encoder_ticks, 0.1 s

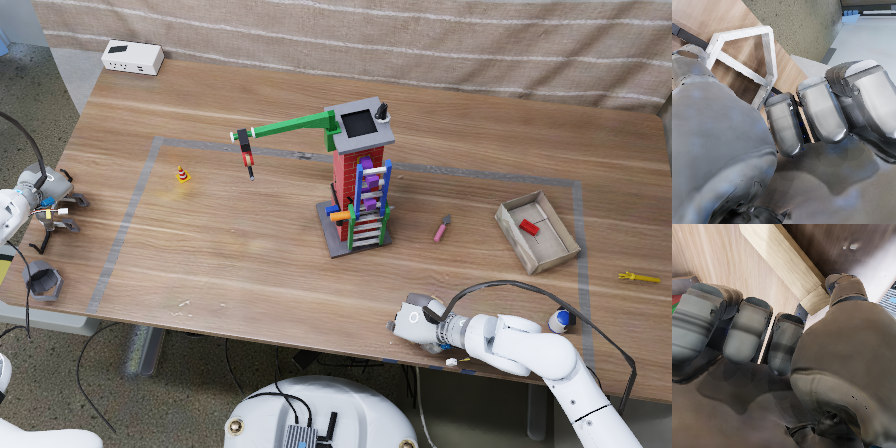R joints -62 -62 -13 -115 -65 44 16, 389 -178 17, 27 -15 -95, -52 -85 -2, 27, tips -49 -144 233, -47 -181 234, -20 -143 134, 1 -143 131, 21 -149 124. L joints 23 61 33 -49 69 -28 -7, 575 646 29, -3 57 -82, 100 4 -1, 69, tips -73 127 220, -76 212 220, -32 149 122, -11 151 120, 9 156 112. Camera 32 -62 1116, 47 6 -88, 12 -99 0
1344,1339,1897,735,1314,2546,2230,27,-49,-144,233,-47,-181,234,-20,-143,134,1,-143,131,21,-149,124,2313,2746,2426,1487,2836,1734,1974,69,-73,127,220,-76,212,220,-32,149,122,-11,151,120,9,156,112

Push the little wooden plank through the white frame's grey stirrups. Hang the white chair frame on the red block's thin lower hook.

1296,1309,1959,683,1331,2528,2214,0,-49,-144,233,-47,-181,234,-20,-142,135,1,-143,131,21,-149,124,2373,2802,2384,1386,2776,1744,1948,25,-73,127,220,-75,212,220,-32,149,122,-11,151,120,9,156,112
